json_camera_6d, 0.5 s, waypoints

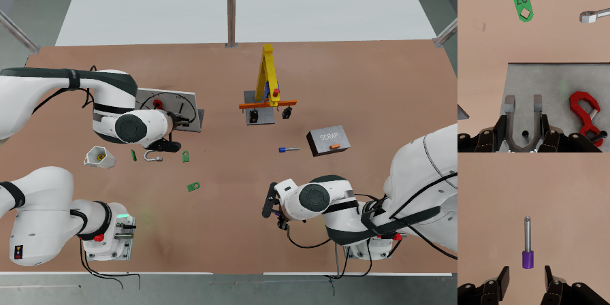R 213 240 839, 1 36 93, 33 -88 33, 48. L -205 -131 839, 7 -21 98, -99 -10 5, 47. Camera 935, -1 -36 -93
{"right": {"position": [0.213, 0.240, 0.839], "rotation": [-0.943, -0.309, 0.127, 0.334, -0.882, 0.334], "gripper": 0.048}, "left": {"position": [-0.205, -0.131, 0.839], "rotation": [-0.089, 0.972, 0.216, -0.994, -0.102, 0.049], "gripper": 0.047}}

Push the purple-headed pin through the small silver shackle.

{"right": {"position": [0.212, 0.253, 0.867], "rotation": [-0.942, -0.309, 0.130, 0.335, -0.879, 0.339], "gripper": 0.048}, "left": {"position": [-0.205, -0.131, 0.839], "rotation": [-0.089, 0.972, 0.217, -0.994, -0.101, 0.048], "gripper": 0.007}}
